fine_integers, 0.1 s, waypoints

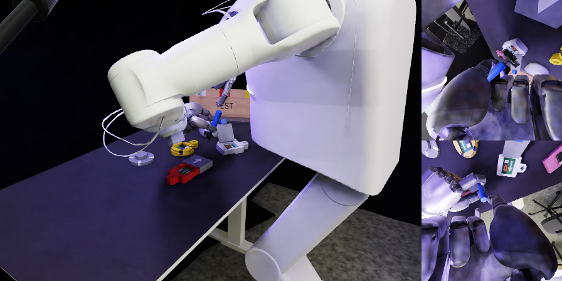R 325 -3 209, 21 15 -97, 36 -93 -6, 35, tips -46 -75 199, -43 -116 198, -21 -78 100, -1 -80 94, 19 -83 88. L 338 10 120, -41 -63 -66, 78 -62 11, 16, tips -28 89 196, -29 115 197, -12 79 104, 7 80 96, 27 83 87. Camera -261 777 498, 57 -72 -40, -78 -62 0
32476,-287,20945,-29631,-5377,-3608,3495,-4633,-7548,19870,-4259,-11634,19770,-2111,-7764,9953,-91,-8009,9391,1895,-8252,8775,33849,960,12021,22956,10430,-9557,1640,-2849,8943,19597,-2857,11539,19674,-1221,7859,10390,723,8037,9571,2704,8250,8738

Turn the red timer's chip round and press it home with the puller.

31535,-334,20476,-29427,-6676,-3857,3798,-4600,-7634,19844,-4230,-11558,19746,-2116,-7771,9945,-91,-8009,9392,1893,-8255,8771,33842,957,11984,22921,10469,-9461,0,-2851,8922,19605,-2853,11529,19672,-1221,7860,10390,722,8038,9570,2706,8247,8741
